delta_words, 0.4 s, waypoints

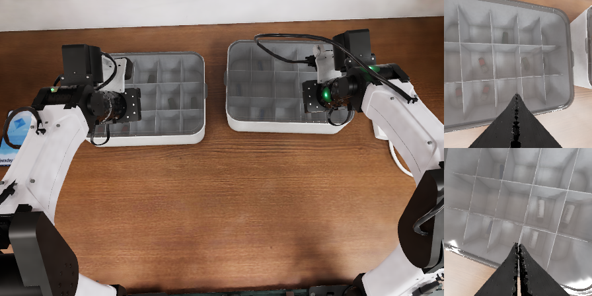R 193 684 383, -24 90 38, 97 18 19, 0. L -203 658 352, 22 86 45, 97 -22 -5, 0. Camera 793, -1 93 36, 100 1 0

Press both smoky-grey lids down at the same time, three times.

R left 7 up 19 away 3 tipaway 3 tipleft 2 L left 3 down 9 away 1 tipnear 2 ccw 1 tipleft 1
